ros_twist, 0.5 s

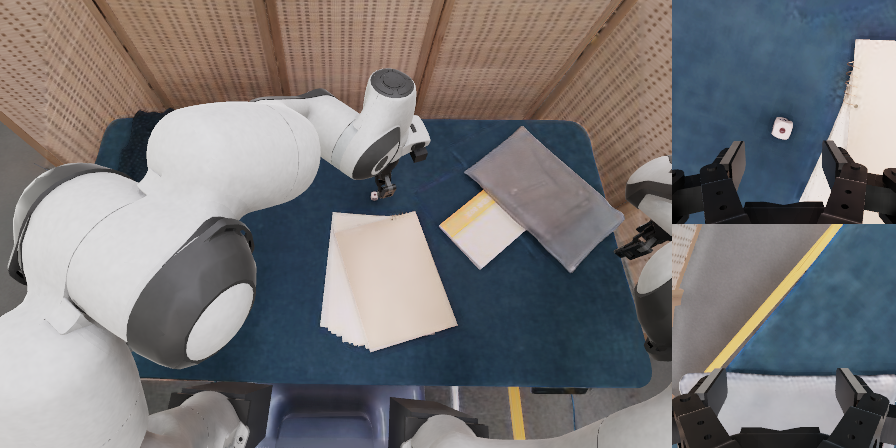R 464 -654 84, 2 -4 -100, -70 71 -4, 74. L 564 -75 89, 0 -3 -100, -93 -38 1, 54. Camera 154 -17 858, 36 4 -93, 9 -100 -1

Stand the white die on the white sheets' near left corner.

right_twist: {linear: {x: 0.001, y: -0.001, z: 0.000}, angular: {x: 0.00, y: 0.00, z: 0.00}}
right_gripper: {position: 0.074}
left_twist: {linear: {x: 0.000, y: -0.001, z: 0.000}, angular: {x: 0.00, y: -0.01, z: -0.01}}
left_gripper: {position: 0.054}
